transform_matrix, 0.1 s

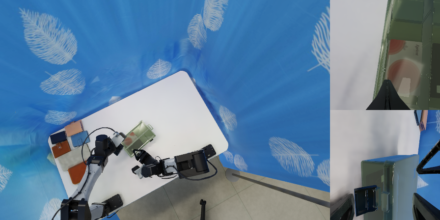R 185 12 39, 73 45 -51, 50 14 85, 68. L 301 61 61, 26 -54 -80, -91 -41 -2, 0. Camera 106 -144 1192, 20 -9 -97, -46 -89 -1
right matrix: -0.461 0.500 0.733 0.185 0.879 0.144 0.454 0.012 0.122 0.854 -0.506 0.039; gripper: 0.068
left matrix: 0.312 -0.914 0.260 0.301 -0.735 -0.406 -0.543 0.061 0.602 -0.022 -0.798 0.061; gripper: 0.000

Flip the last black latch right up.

right matrix: -0.476 0.497 0.725 0.190 0.871 0.156 0.465 0.014 0.118 0.854 -0.507 0.039; gripper: 0.070
left matrix: 0.340 -0.913 0.224 0.290 -0.758 -0.407 -0.510 0.069 0.557 0.004 -0.831 0.043
